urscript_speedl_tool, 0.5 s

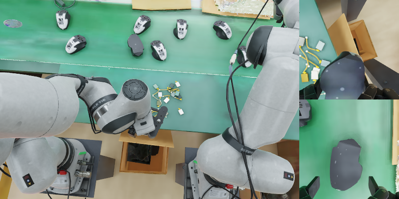R 638 897 655, 3 100 0, 18 0 98, 89. L -40 889 178, 0 100 -8, -43 -7 -90, 73. Camera 975, 0 95 31, 100 0 0

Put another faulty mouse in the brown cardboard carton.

speedl(in_tool([0.001, 0.001, -0.001, 0.01, 0.00, 0.00]), a=5) # right
rq_move(0) # right
speedl(in_tool([0.003, 0.000, 0.002, 0.00, 0.00, 0.00]), a=5) # left
rq_move(128) # left
